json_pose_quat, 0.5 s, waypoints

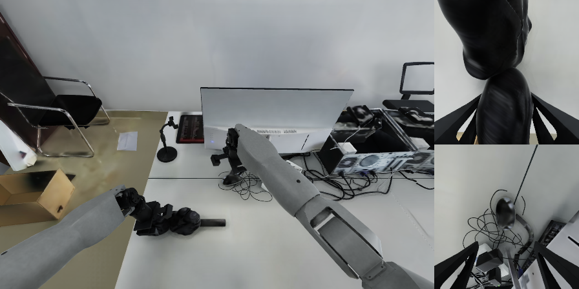R 715 -17 135, 13 0 -99, 94 31 13, 89. L 483 294 47, 0 -30 -95, -100 -4 1, 70. Base. Camera 159 60 811, 72 0 -70, 1 -100 1
{"right": {"position": [0.715, -0.017, 0.135], "rotation": [0.053, 0.584, 0.809, 0.040], "gripper": 0.089}, "left": {"position": [0.483, 0.294, 0.047], "rotation": [0.109, 0.713, -0.685, 0.103], "gripper": 0.070}, "base": [0.000, 0.000, 0.000]}

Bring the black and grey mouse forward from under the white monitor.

{"right": {"position": [0.721, -0.014, 0.076]}, "left": {"position": [0.483, 0.294, 0.048], "rotation": [0.105, 0.714, -0.685, 0.102], "gripper": 0.090}}
